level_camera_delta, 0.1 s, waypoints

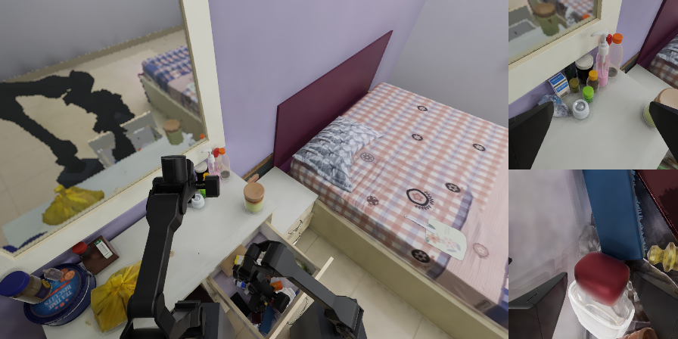R 84 1078 196, 45 83 -32, -65 55 52, 59. L -197 596 450, -3 64 77, 100 0 4, 86. Camera 885, 0 77 64, 100 0 0

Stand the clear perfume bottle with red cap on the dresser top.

R502504499500500500501 L500500500500500500500
